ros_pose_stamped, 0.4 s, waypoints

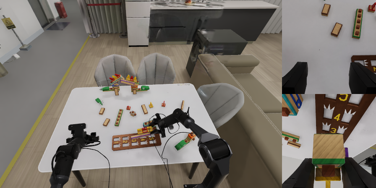R 337 -70 144, 4 67 -74, -97 -15 -19, 31. L 270 302 234, 68 3 -73, 3 -100 -1, 52. Camera -68 23 907, 69 -3 -72, -5 -100 0
right_pose: {position: {x: 0.3372, y: -0.0698, z: 0.1443}, orientation: {x: -0.730, y: 0.582, z: 0.207, w: 0.294}}
right_gripper: {position: 0.0312}
left_pose: {position: {x: 0.2697, y: 0.3017, z: 0.2343}, orientation: {x: -0.931, y: -0.011, z: -0.366, w: 0.011}}
left_gripper: {position: 0.0515}

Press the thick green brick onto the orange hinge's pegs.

right_pose: {position: {x: 0.3247, y: -0.1017, z: 0.2177}, orientation: {x: -0.861, y: 0.406, z: 0.039, w: 0.303}}
right_gripper: {position: 0.0001}
left_pose: {position: {x: 0.2698, y: 0.3017, z: 0.2341}, orientation: {x: -0.931, y: -0.011, z: -0.366, w: 0.011}}
left_gripper: {position: 0.0520}
